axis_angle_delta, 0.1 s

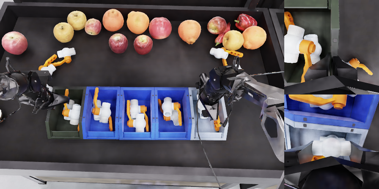R 373 -213 87, 11 2 -99, 98 13 11, 70. L 370 310 71, 15 -1 -99, 0 100 -1, 2. Camera -3 1 845, 48 0 -88, 0 -100 1

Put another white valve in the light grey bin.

right position: -0.9 0.1 -3.1; rotation: -0.04 1.00 -0.08 2.1; gripper: 5.6
left position: 0.5 0.1 0.1; rotation: 0.36 -0.93 -0.07 1.3; gripper: 0.0
